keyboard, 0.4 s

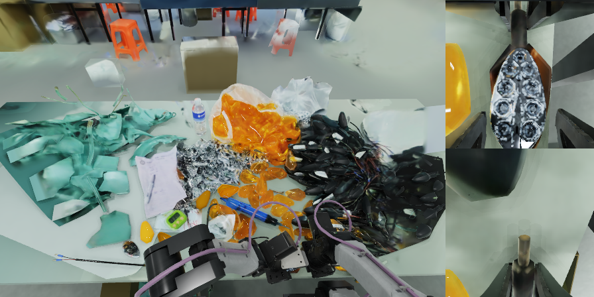R 295 807 194, -2 100 5, 14 5 -99, 15. L 206 791 183, 55 83 8, 14 0 -99, 50. Camera 827, 0 74 67, 100 0 0

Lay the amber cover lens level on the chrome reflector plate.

R> x4 L> a24 r20 w23 l1 z14
